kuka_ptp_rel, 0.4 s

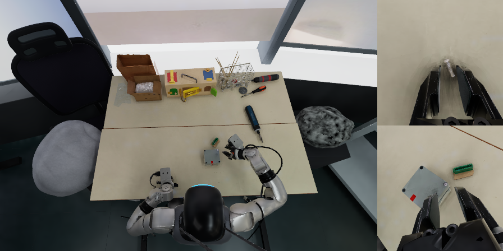R joints -41 -68 20 -14 48 54 40, 306 -136 117, 39 58 -72, 83 -56 -1, 25. L joints 5 44 -16 -47 -92 45 75, 188 156 11, 55 6 -83, 10 -99 0, 20. Camera 26 42 1040, 41 0 -91, 0 -100 -1

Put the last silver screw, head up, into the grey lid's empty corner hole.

R: GRIP(26.3)
L: PTP_REL {A1 -0.03, A2 -0.17, A3 0.02, A4 0.01, A5 0.05, A6 0.20, A7 0.31}
L: GRIP(2.5)
